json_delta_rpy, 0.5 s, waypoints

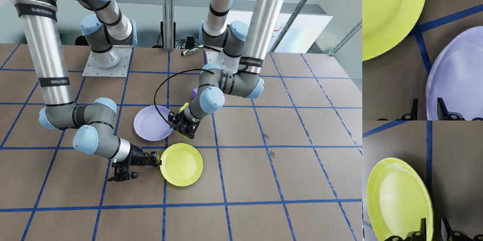R 630 -34 39, 0 62 -79, 1 -79 -62, 22. L 460 37 43, -15 -40 -90, -30 -85 43, 26. Camera 814 22 708, -50 6 -86, 2 100 6

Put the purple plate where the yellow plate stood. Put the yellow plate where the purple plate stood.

{"right": {"position": {"x": -0.2, "y": -20.7, "z": 26.9}, "rotation": {"roll": 0.3, "pitch": -0.2, "yaw": -0.2}}, "left": {"position": {"x": 6.7, "y": 13.9, "z": 32.6}, "rotation": {"roll": 0.1, "pitch": -0.3, "yaw": 0.6}, "grip": 0.30}}
